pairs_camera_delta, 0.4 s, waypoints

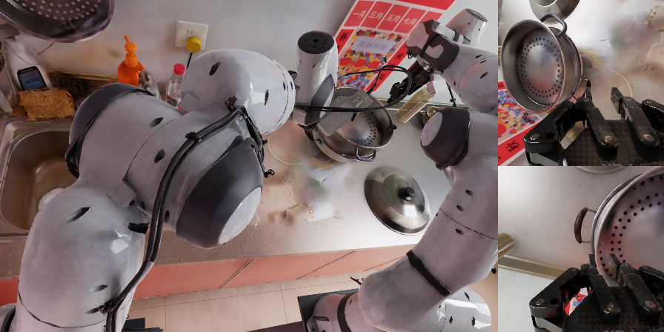R 514 -233 1122, -27 49 83, -87 24 -43, 26. L 204 -122 918, 22 35 91, -77 64 -6, 34. Camera 1051, 27 -49 -83

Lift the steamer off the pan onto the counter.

R: position x=+0 y=+0 z=+0 rotation rx=+0.0 ry=+0.1 rz=-0.1 grip=+1 | L: position x=+73 y=-5 z=+67 rotation rx=-1.7 ry=+2.3 rz=-5.1 grip=+1
